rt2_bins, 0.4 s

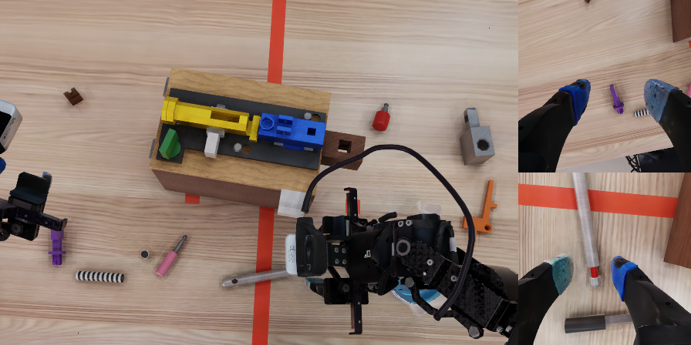R 206 -60 31, -2 51 -86, 100 6 1, 32. L 269 261 181, 47 -9 -88, -26 -96 -4, 46. Camera 128 1 819, 24 1 -97, 6 -100 0

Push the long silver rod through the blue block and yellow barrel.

0 128 134 117 127 128 128 180 128 128 128 128 128 128 129
